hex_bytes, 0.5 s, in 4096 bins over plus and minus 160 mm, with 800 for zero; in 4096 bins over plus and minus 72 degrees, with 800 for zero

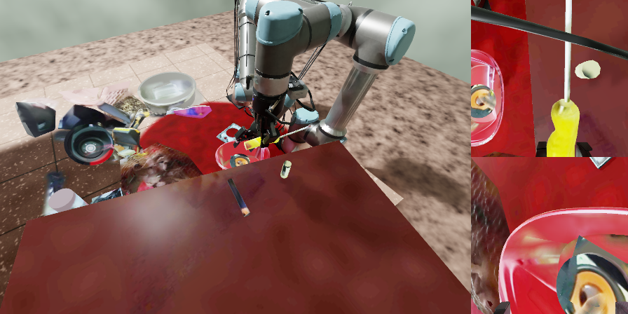R 31 732 639, -55 81 -18, 78 58 23, 88. L 78 442 419, 0 100 1, 24 1 -97, 28. Camera 874, 0 78 63, 100 0 0

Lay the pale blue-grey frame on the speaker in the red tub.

E4D67897A616900B5E1D3800800800800800800FFF
